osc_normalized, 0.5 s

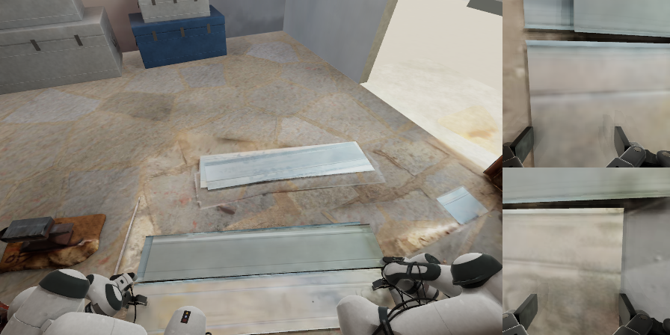R 270 -602 14, 0 20 -98, 1 -98 -20, 89. L 264 595 11, 0 -21 -98, 1 -98 21, 89. Camera -51 62 1292, 68 -4 -73, -6 -100 0

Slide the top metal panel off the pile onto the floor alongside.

[0.089, 0.000, -0.002, -0.008, 0.003, 0.019, -1.00, 0.051, -0.001, 0.001, 0.000, 0.000, 0.000, -1.00]
